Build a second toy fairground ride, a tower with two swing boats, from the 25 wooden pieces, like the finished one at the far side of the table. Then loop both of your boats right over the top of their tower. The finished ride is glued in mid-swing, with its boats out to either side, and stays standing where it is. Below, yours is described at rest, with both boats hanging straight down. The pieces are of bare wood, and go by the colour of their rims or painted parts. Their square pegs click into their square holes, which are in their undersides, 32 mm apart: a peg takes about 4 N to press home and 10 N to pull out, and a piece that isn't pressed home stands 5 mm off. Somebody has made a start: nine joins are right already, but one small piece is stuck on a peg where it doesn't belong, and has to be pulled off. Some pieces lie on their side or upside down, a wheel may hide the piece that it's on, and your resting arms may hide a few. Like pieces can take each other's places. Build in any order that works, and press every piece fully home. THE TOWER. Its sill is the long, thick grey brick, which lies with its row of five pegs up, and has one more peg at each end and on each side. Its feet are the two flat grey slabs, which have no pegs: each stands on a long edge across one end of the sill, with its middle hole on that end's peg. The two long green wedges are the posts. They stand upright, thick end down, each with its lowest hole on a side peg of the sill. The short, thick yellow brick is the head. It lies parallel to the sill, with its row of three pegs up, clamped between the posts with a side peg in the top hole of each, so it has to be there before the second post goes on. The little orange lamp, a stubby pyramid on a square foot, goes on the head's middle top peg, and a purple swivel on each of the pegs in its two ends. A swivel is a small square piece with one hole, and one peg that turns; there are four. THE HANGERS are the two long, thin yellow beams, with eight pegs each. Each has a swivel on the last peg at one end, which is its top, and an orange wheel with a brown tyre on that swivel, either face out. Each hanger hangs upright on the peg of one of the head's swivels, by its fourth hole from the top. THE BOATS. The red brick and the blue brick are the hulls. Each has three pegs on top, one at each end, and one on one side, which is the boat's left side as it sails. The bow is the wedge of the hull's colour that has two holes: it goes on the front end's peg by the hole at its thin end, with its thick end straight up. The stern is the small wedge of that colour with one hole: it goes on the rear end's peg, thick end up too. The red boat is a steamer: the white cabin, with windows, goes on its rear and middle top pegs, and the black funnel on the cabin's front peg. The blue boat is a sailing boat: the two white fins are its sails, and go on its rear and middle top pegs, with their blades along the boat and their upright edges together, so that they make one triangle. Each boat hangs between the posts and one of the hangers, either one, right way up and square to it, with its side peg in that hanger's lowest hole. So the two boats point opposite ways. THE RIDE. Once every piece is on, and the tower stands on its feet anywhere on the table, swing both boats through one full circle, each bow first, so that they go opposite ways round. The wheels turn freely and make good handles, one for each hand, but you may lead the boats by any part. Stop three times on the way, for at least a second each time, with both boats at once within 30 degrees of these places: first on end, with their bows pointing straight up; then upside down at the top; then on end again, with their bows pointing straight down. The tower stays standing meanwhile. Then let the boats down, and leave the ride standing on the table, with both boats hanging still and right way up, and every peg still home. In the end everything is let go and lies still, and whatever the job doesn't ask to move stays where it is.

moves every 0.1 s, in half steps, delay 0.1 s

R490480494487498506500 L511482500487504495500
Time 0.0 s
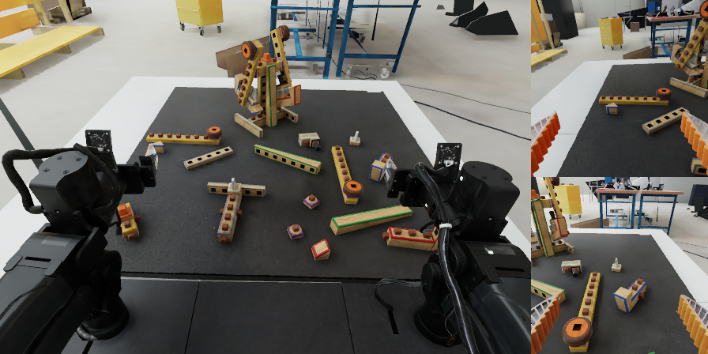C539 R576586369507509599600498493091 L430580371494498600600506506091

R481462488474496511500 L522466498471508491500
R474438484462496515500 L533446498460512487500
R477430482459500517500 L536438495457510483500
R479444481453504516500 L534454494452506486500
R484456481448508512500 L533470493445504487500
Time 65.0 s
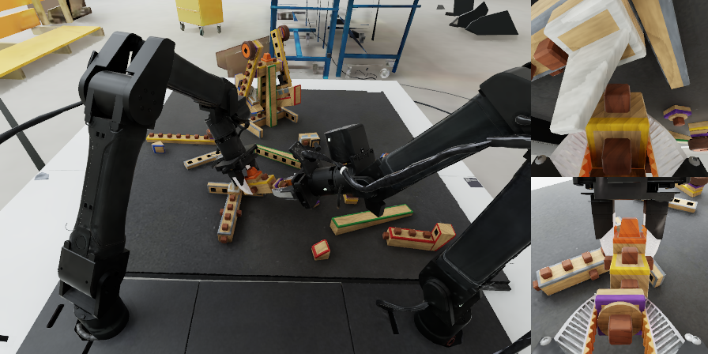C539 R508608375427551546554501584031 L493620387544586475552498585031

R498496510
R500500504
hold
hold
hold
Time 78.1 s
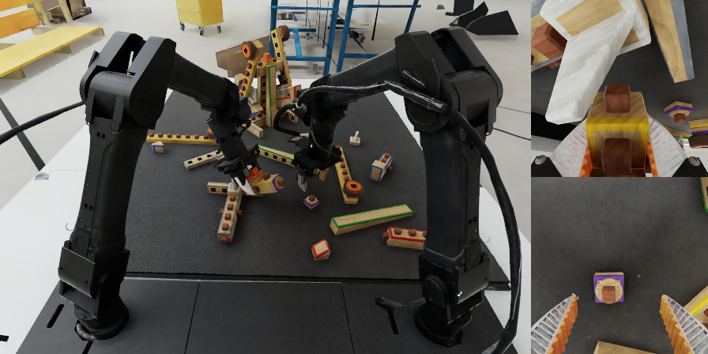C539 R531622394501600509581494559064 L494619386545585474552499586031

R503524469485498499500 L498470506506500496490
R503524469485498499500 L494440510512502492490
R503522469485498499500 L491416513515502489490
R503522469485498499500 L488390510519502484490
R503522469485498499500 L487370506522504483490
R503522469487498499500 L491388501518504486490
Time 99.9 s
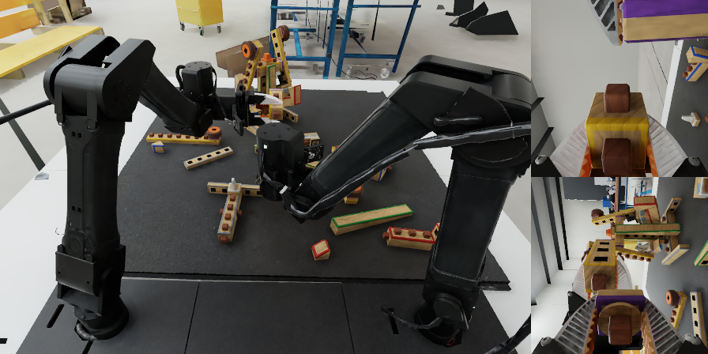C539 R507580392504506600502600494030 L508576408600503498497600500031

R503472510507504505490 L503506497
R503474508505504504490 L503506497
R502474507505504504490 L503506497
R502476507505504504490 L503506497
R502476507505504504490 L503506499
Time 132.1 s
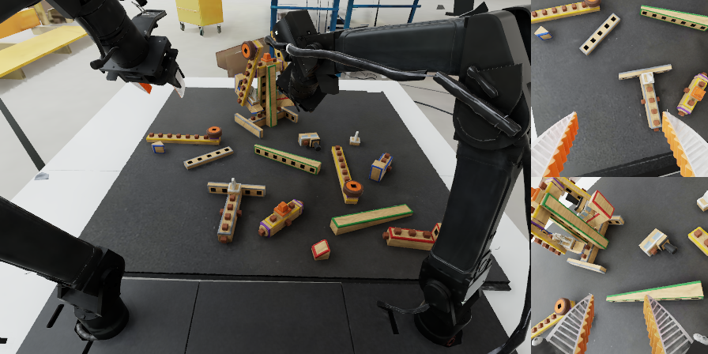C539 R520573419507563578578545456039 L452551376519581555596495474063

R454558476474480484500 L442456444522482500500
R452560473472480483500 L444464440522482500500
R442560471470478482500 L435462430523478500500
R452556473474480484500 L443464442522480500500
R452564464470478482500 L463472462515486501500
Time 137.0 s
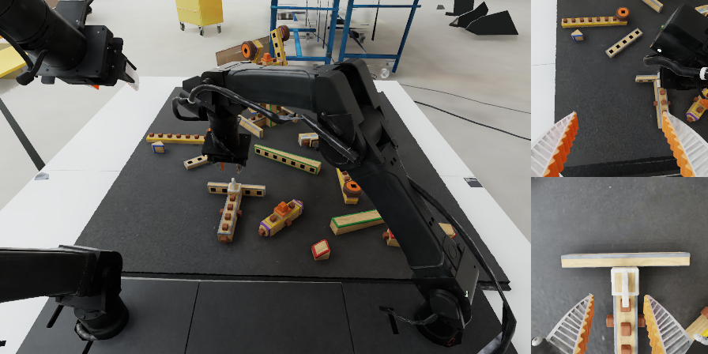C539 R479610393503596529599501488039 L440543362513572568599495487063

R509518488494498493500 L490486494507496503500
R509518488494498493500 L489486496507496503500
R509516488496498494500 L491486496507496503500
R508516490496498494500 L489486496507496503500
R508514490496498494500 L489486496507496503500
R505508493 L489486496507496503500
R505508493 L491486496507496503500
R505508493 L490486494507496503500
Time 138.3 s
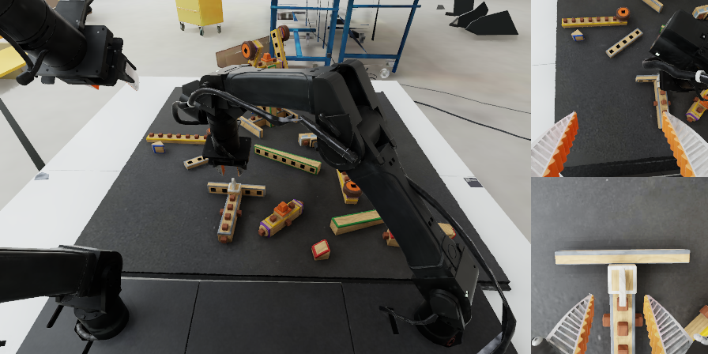C539 R479611392505596527599499488039 L440543362513572568599495487063

R503502497 L491486495507496503500
R503502497 L489486496507496503500
R503502497 L489486496507496503500
R503502497 L489486496506496502500
R504514500 L491486495506496502500
R504524501 L491486495507498503500
R504536506 L491486495507498503500
R500538511 L489486496507496503500
R495536518 L491486495507496503500
R493528519504500506500 L491486495507496503500
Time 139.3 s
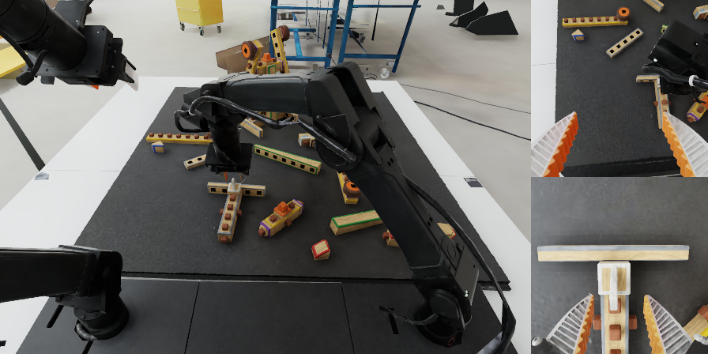C539 R481616391508597525599495489039 L440543362512572568599495487063

R492522521504500506500 L489486496507496503500
R492518521504500506500 L491486496506496502500
R492518521504502506500 L491486495506498500500
R495518519504502506500 L491486495506496500500
R495518518504502506500 L491486495506498500500
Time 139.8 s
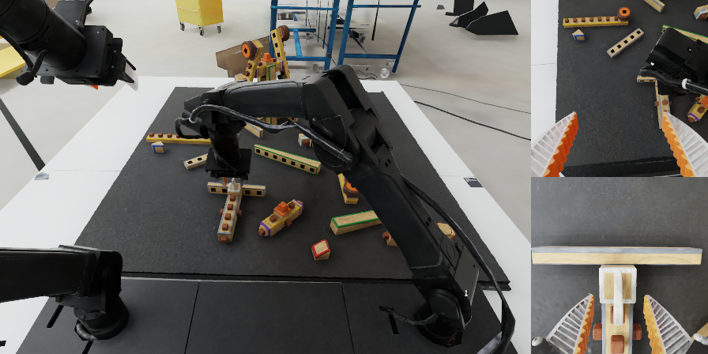C539 R480620392507597525599495491039 L440543362512572569599496487063

R497516518504502506500 L491486495507498503500
R497510518504502506500 L491486495507498503500
R497506518505502504500 L493486495507498503500
R497504518503502503500 L493486495506498500500
R497504518503504503500 L491486495506498500500
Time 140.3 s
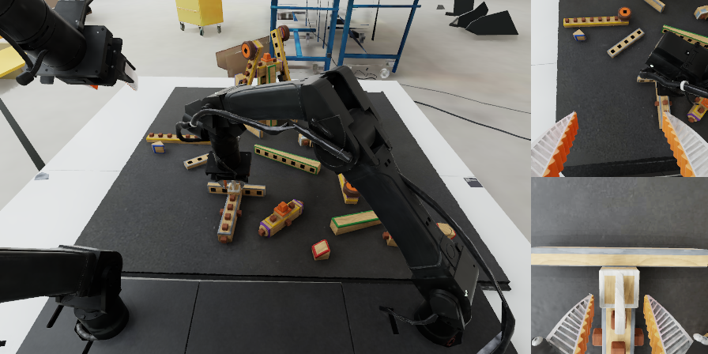C539 R480622392506597525600496491039 L440543362512572569599496487063

R497502518503504503500 L491486495508498501500
R497496518504504506500 L493486495507498503500
R497490520506504507500 L493486495507498503500
R497490520506504507500 L493488495506498502500
R497490520506504507500 L491486495506498500500
R497490520506504507500 L491486495506498500500
R497490520506504507500 L493486495508498501500
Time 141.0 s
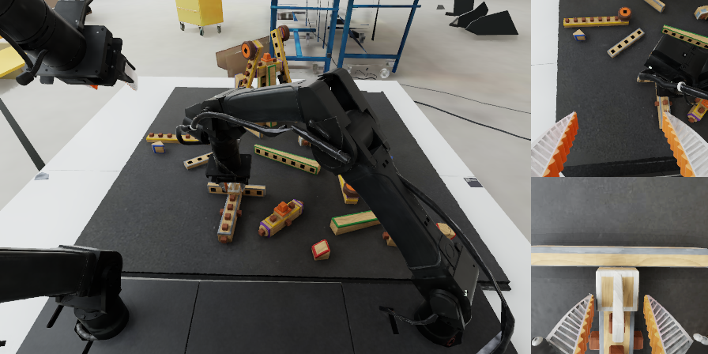C539 R480624392507597524599495491039 L440543362512572569599496488063

R497490518504504506500 L493486495507498503500
R497490514505502504500 L493486495507498503500
R497492507 L493486495506498500500
R494492504 L493486495506498500500
R497492503 L493486495506498500500
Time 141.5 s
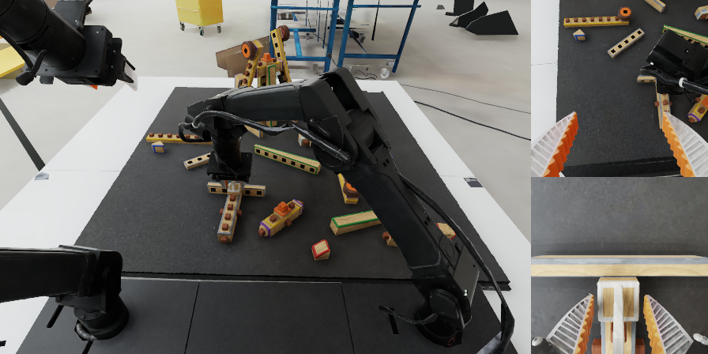C539 R480624394506596526599497490039 L440543362512572569599496488063

R497492501 L493486495507498503500
R497492501 L493486495507498503500
R497492501 L493486495508498501500
R497492501 L493486495506498500500
R497492501 L493486495506498500500
R497492501 L493486495506498502500
R497492501 L493486495507498503500
R497492501 L493486495508498501500
R497492501 L493486495506498500500
R497492501 L493486495506498500500
R497492501 L495486496506498502500
R497492501 L493486495507498503500
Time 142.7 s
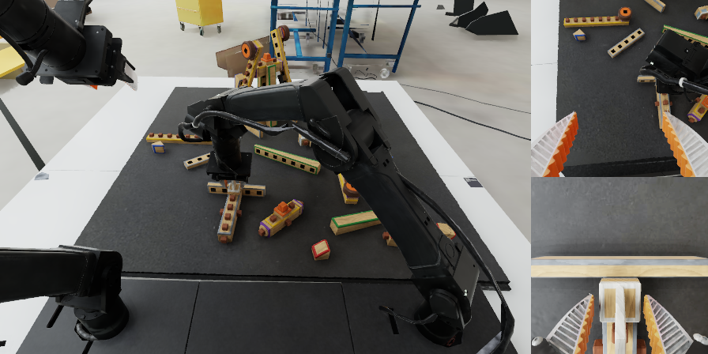C539 R480624394506596526599497490039 L440543362512572569599496488063

R497492501 L493486495508498501500
R499492502 L493486495508498501500
R499492502 L493486495506498500500
R499492502 L493486495506498502500
R499492502 L493486495506498502500
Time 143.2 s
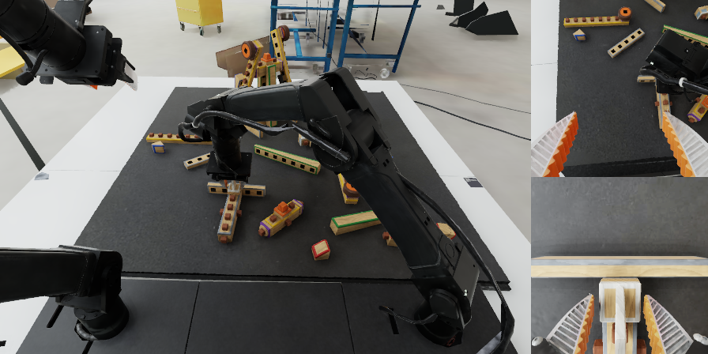C539 R480624394506596526599497490039 L440543362512572569599496488063

R499494502 L493486495508498501500
R501494503 L493486495508498501500
R501492503 L493486495506498500500
R501494503 L493486495506498502500
R501494503 L493486495506498500500
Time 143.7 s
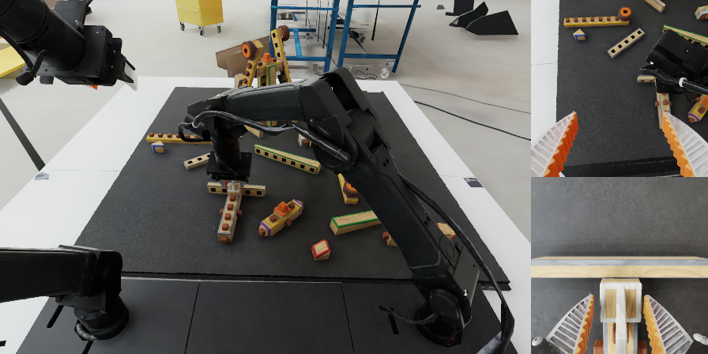C539 R480624394505596526599497490039 L440543362512572569599496488063

R501494503 L493486495508498501500
R500494500 L493486495508498501500
R500492504499502502500 L493486495507498503500
R503492508 L495486496506498502500
R502492507 L493486495506498500500
R502492505 L493486495508498501500
R502492507 L493486495508498501500
R502492505 L493486495506498500500
R502492505 L493486495506498502500
R500492504 L493486495506498502500
R500492504 L493486495508498501500
R500492504 L493486495508498501500
R500492504 L493486495508498501500
R500492504 L495486496506498500500
R500492504 L493486495506498502500
R501494503 L493486495506498500500
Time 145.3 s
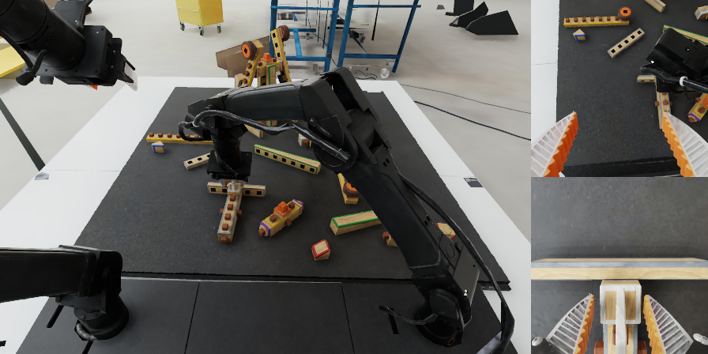C539 R480623394505596526599498489039 L440543362512572569599496488063

R502496501 L493486495508498501500
R500496500 L493486495508498501500
R500496500 L493486495508498501500
R501496498 L493486495506498502500
R503498497 L495486496506498502500
R503500497 L493486495506498500500
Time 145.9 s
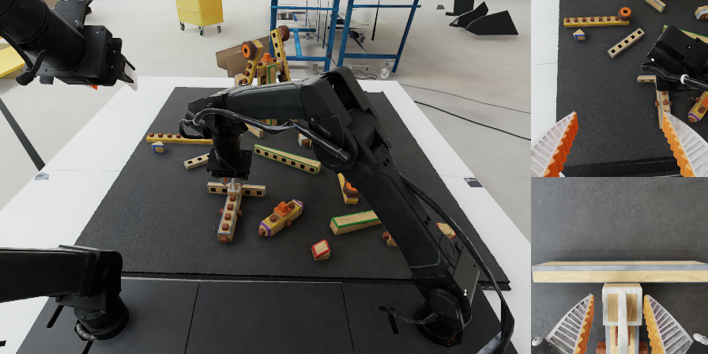C539 R480622395505596527599498489039 L440543362512572569599496488063

R503500497 L493486495508498501500
R503500497 L493486495508498501500
R503500497 L493486495506498500500
R504500495 L493486495506498502500
R502500494 L495486496506498502500
R502500494 L493486495508498501500
R502500494 L493486495508498501500
R502500494498500499462 L497492497504500501495
R502500494498500499462 L500500500500500500495
R502500494498500499484 L500500500
R501500496
R501500496
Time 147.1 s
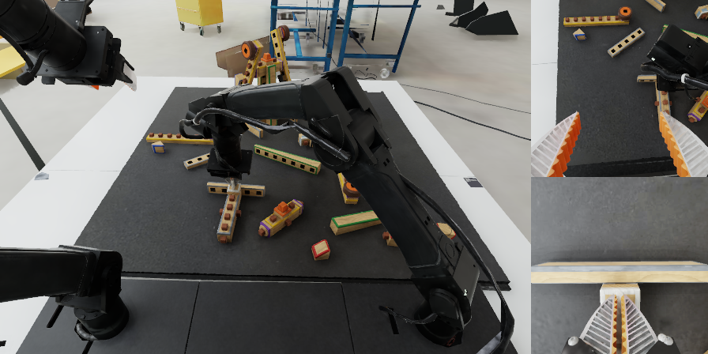C539 R480622395505596527599498489005 L440543362512572568599496488059

R501500496 L498496499
R501500496 L498494499
R501500496 L498494499
R501482498 L512500524508510501500
R498466499 L528508549515522501500
R497456501 L537508566519526501500
R502442501495502507496 L548498581529534498500
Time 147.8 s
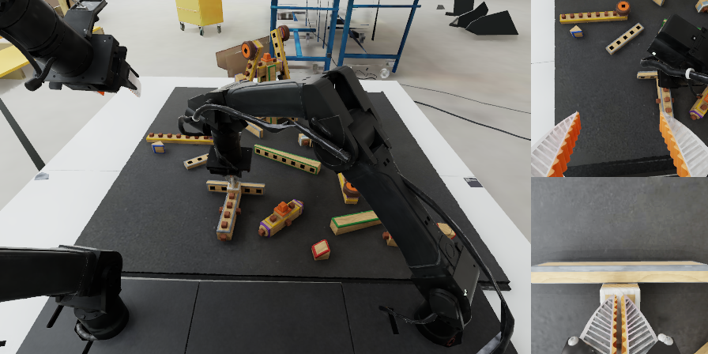C539 R479619396504596527599499489005 L441547364513574566599497484059

R512438496490502509496 L555488590537538497500
R515442495488502510496 L552480578537536497500
R517434496483504521496 L558478578541540499500
R516426491480506531496 L563478582546544498500
R511434489485504528496 L554478566539536498500
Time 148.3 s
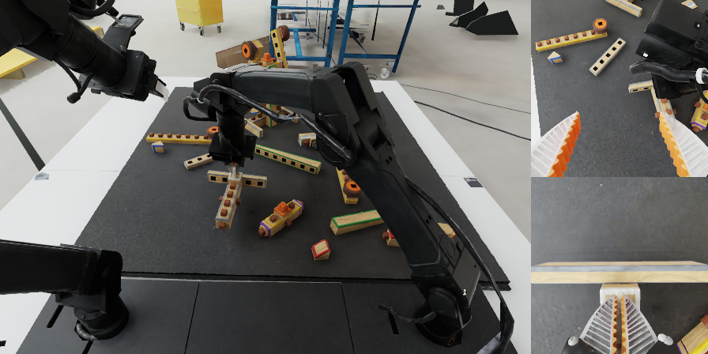C539 R482612397500598520599503485005 L448554377525569568594499466059

R513440483481502533496 L557476563543538499500
R513452477477502536496 L563474565548542499500
R512456475473500543496 L568486563551546500500
R509450482476502551496 L571488561553548501500
R503440486478502556496 L572482553557548503500
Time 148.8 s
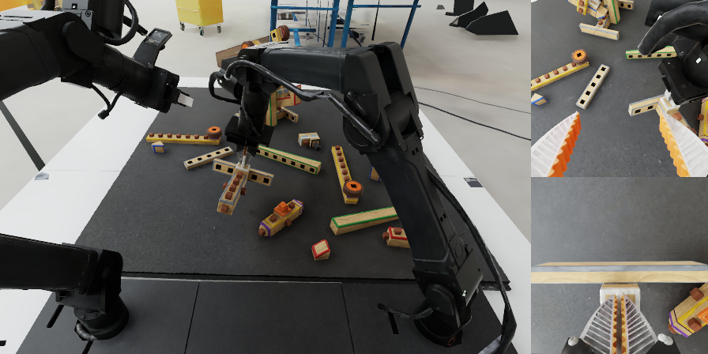C539 R489604395483598506596518477005 L457560386540559570584506447059

R495436485481500561496 L572474547561550502500
R491436486484498564496 L569472537564548501500
R492438482484498564496 L566472530564548501500
R494438483486498565496 L564472518564548501500
R493434484487496566496 L562470511566546502500
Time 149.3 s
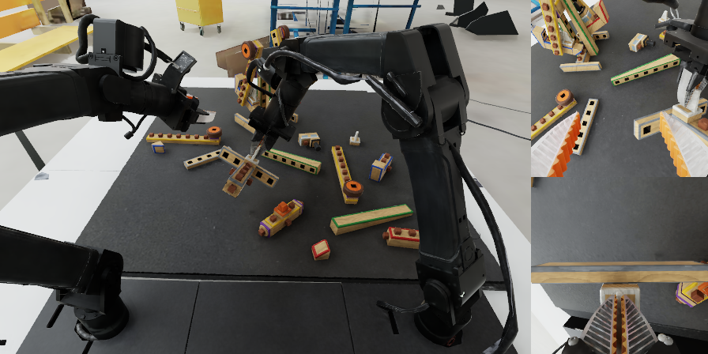C539 R495597393456590494586539467005 L467568392557546569568521430059

R496434483489496568496 L560472500566546502500
R498434484491496569496 L559472493568546502500
R501436481490494571496 L555470485568544502500
R503434482492494572496 L552470477569544503500
R507432481494494573496 L549470467569542503500
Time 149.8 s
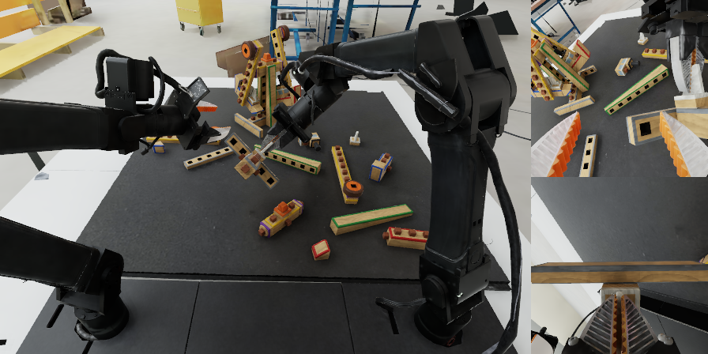C539 R501592390431571487568559457005 L476574390572531562548542423059

R512430479495494573496 L545472462569540503500
R520426476499494575496 L543472454570540501500
R525424473501494575496 L541474449570540501500
R529422470504492572496 L537472443568538501500
R527424470506492569496 L534468445565534499500
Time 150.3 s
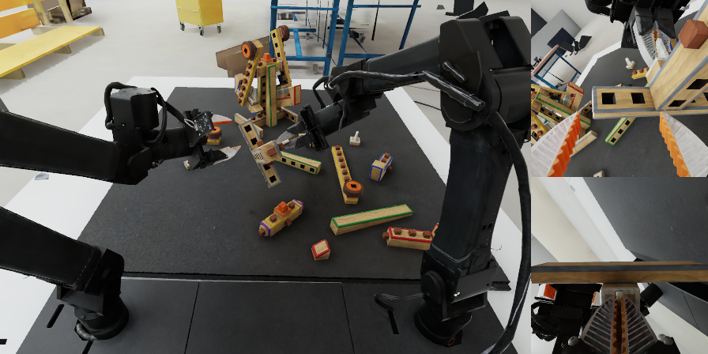C539 R508587387411544486545573449005 L483579383584518552530564429059

R522428472507492560496 L527464452558528499500
R509440476507492548496 L530462467548522497500
R501450481508492535496 L530464477539516498500
R496458483509492527496 L532468484533514498500
R495464485507494522496 L526474489529510498500
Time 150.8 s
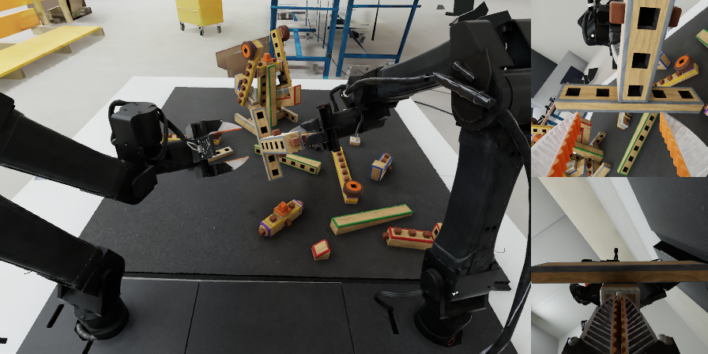C539 R512582385404525485529581450005 L488579376590509542520579441059

R496466488505496521496 L520478493525508497500
R496468488503496520496 L519478495523506496500
R497468486504496519496 L517478494522504498500
R496468488502496518496 L517478494520504497500
R496470488500496517496 L510478497519502496500
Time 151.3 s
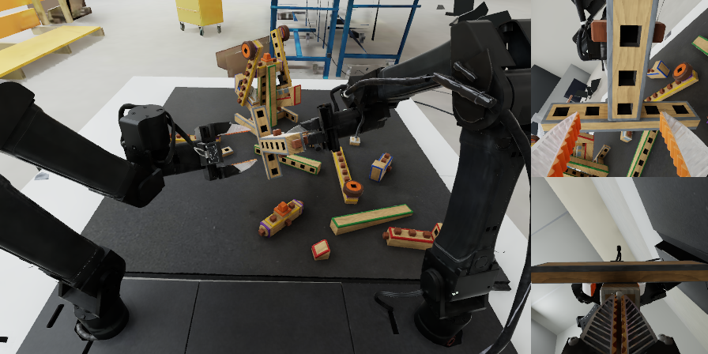C539 R512581385404524486528583452005 L492579374592506538516583446059

R497470486500496517496 L504480501514500497500
R497472486500496517496 L501480503514498497500
R497472486500496517496 L501480503512498496500
R497472486500496517496 L499480502512498496500
R496470488500496517496 L499480502512498496500
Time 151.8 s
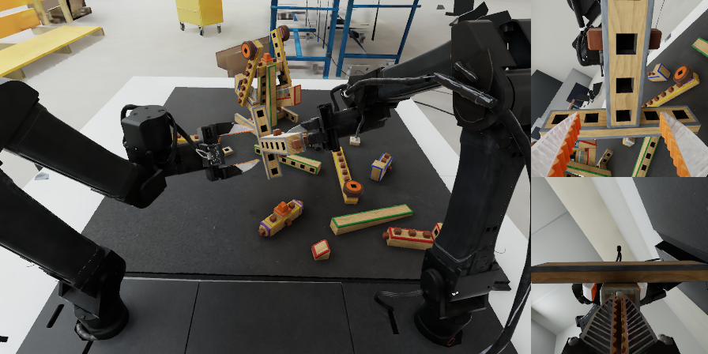C539 R512581385404524486528583452005 L493579374593505537516584448059

R496470488500496517496 L499482502510498497500
R497472490500496517496 L499482502510498497500
R497476490499496515496 L501482503510498497500
R497478490499496515496 L499482502510498497500
R497480490499496513496 L499482502510498497500
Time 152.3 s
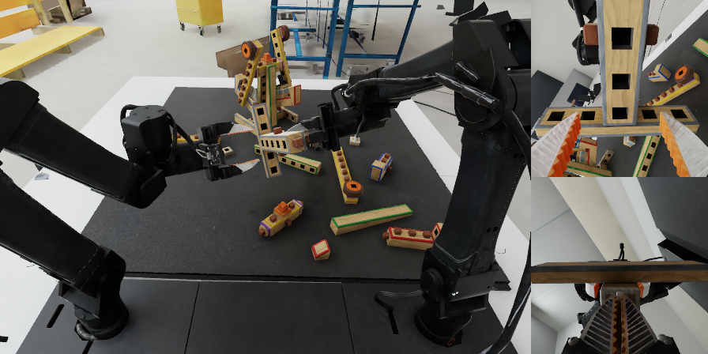C539 R512580385404522485526584452005 L493579374593505537516584448059

R497480492499496513496 L499482502510498497500
R497480492499496513496 L499482502510498497500
R497480492499496513496 L499482502510498497500
R497480492499496513496 L499482502510498497500
R497480492499496513496 L499484502510498497500
R497480492499496513496 L499486502507498498500
R497480492499496513496 L499488502
R498482493500496511496 L500490500
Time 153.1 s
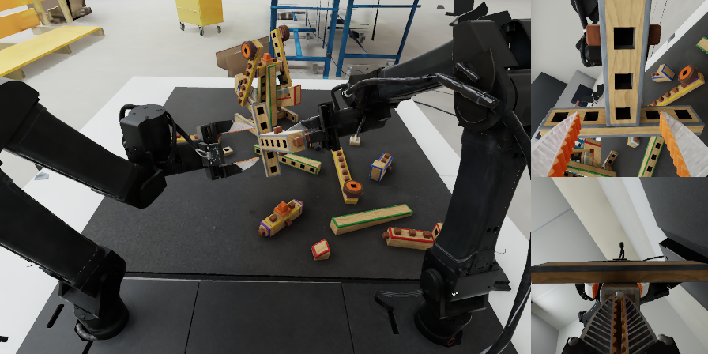C539 R512579385403520485525584452005 L493578374593504537516585450059

R498488493499498508496 L500490500
R500492496 L500490500
R499496497 L499490502
R499496497 L499490502
L500492500
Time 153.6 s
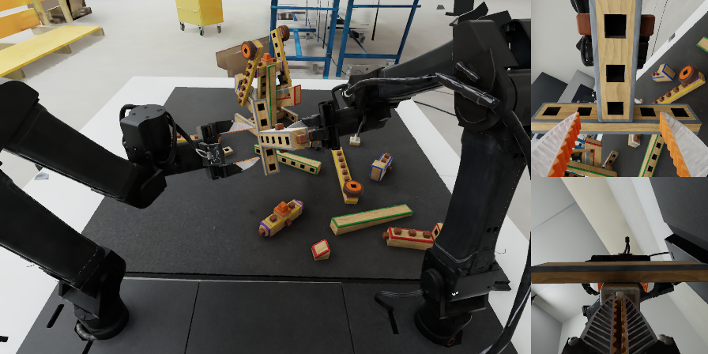C539 R512578384403517484522585453005 L493578374593504537516585451059

L500492500
L512492509503502497500
L523496518504504495500
L534496522504504495500
L537488527504502495500
L533472526509500493500
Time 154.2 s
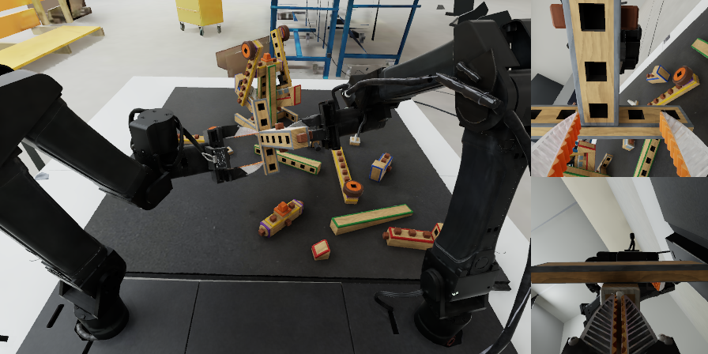C539 R512578384403516484522585452005 L496581374594505535515585449059

L525470525507498494500
L521478523504498495500
L519482522
L521486523
L520486521
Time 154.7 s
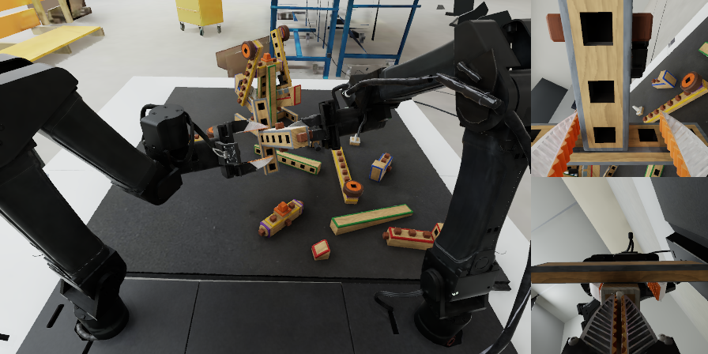C539 R512577384403516484522585452005 L501579376594503534515586451059

L516484519
L514484518
L511488517
L509488516
L507486516
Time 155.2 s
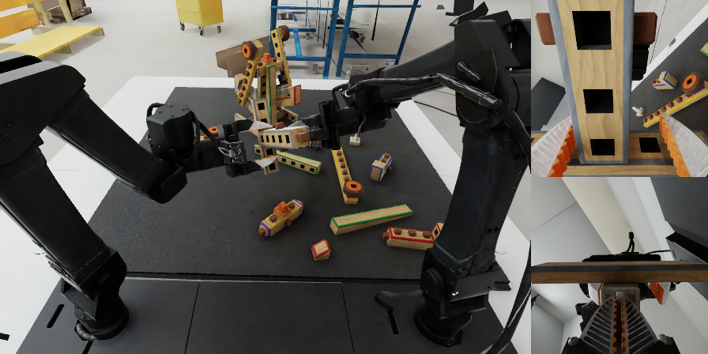C539 R512577384403516484522585452005 L503579377594503534515586451059

L507484516
L507484516
L507484516
L506486513
L506486513
L506486513
L506488513
L506486513
L506486513
L506486513
L506486513
L506486513
L506488511
L503494508
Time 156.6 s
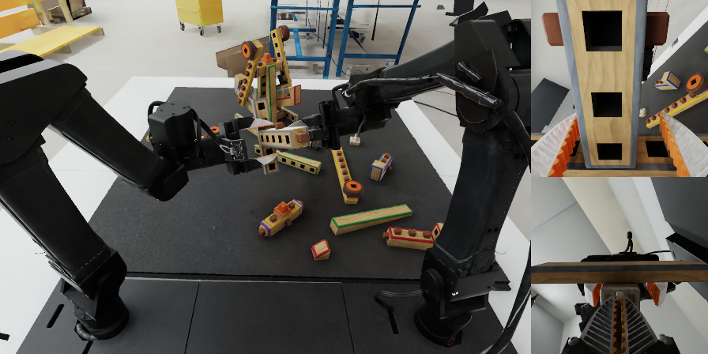C539 R512577384403516484522585452005 L503577378594501535516587453059

L500498504
L500500504
L500500504
L500500504
L499500504
L500500504
L499500504
L499500504
L499500504498498499461
L499502504498498499461
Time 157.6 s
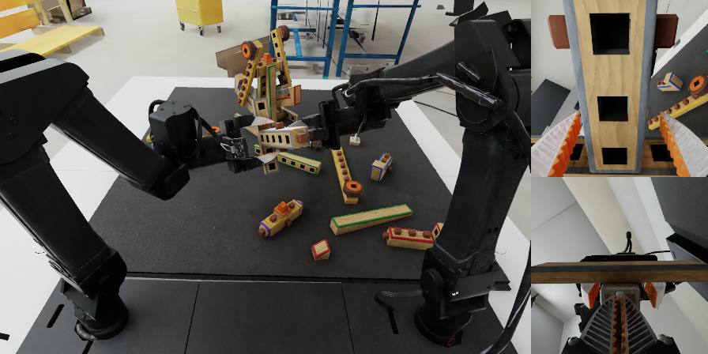C539 R512577384403516484522585452005 L504577378594501535517587453050

L499502504498498499480
L499502502498498499489
L499502502498498499489
L499502502497498501489
hold
hold
hold
hold
hold
L499504502
L499504502
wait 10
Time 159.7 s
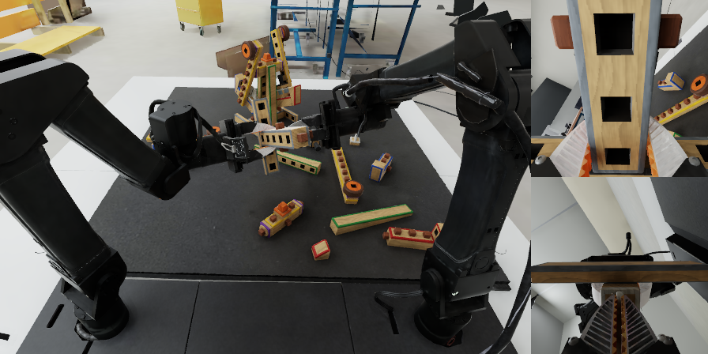C539 R512578384403516484522585452005 L504577379594501535517587453032

hold
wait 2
R506506507501502498496 L496498500501500498490
R511510511501504496496 L494496500
R515514517502506494496 L492492499503500497490
R519518522503508493496 L488490498506500496490
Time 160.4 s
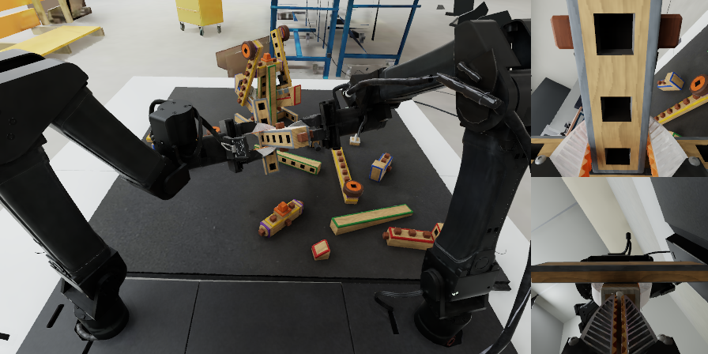C539 R512578384403516484522585452005 L504577379594501535517586453032

R517518522505508493496 L491490496506500496490
R522522528505510491496 L489486496506500496490
R525524531506512490496 L487484495508500495490
R528526534506514490496 L485482494508500495490
R531530537507516488496 L483480494508500495490
R534532541508516486496 L481478495509500493490
R537534544508518484496 L481474495512500492490
R537532544508518484496 L481472493514500492490
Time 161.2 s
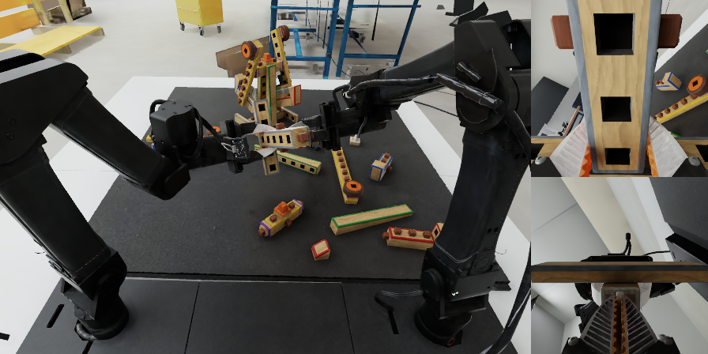C539 R512578384403516484522585452005 L504577378594502535517586451032

R537532544508518484496 L481472495514500492490
R537532544508518484496 L481474493514500492490
R537532544508518484496 L481474493514500492490
R537532544508518484496 L481472493514500492490
R537532544508518484496 L481472493514500492490
R537532544508518484496 L481474493514500492490
R537532544508518484496 L481474495514500492490
R537532542508518484496 L481472493514500492490
R537524542509516487496 L478478496511498494490
R538516540511516489496 L477484500510496495490
R536512540512516492496 L476486501508496497490
R522504528511510494496 L478490500506496496490
R504500512512502496496 L484496496505498498490
R501494509511500498496 L485498494503498497490
